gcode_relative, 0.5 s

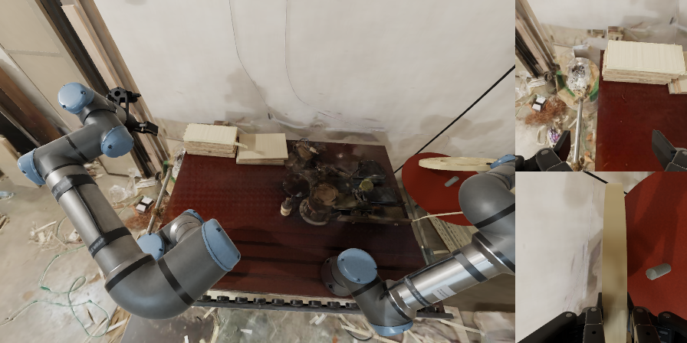R 463 -1043 210, 71 13 -69, -68 -12 -72, 24. L 376 428 409, 46 -2 -89, 2 -100 3, 88. Camera -189 -34 1031, 56 4 -83, 7 -100 0

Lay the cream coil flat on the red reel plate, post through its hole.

T1 G91 G1 X-18.3 Y-3.1 Z-19.4 A0.8 B-4.2 C-0.1 S0.0
